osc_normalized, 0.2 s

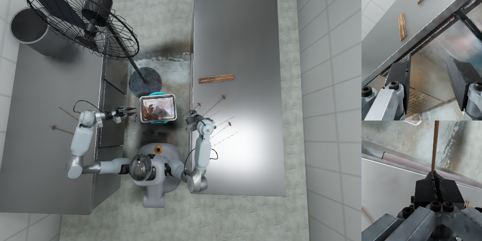R 443 -318 936, 47 25 -85, 77 35 53, 2. L 424 76 996, 26 -92 -30, -69 4 -72, 33. Camera 238 -254 2109, 11 1 -99, 3 -100 0

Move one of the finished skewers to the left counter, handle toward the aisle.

[0.013, 0.125, 0.000, 0.089, 0.001, 0.024, 1.00, 0.000, 0.000, 0.000, 0.000, 0.000, 0.000, 0.35]
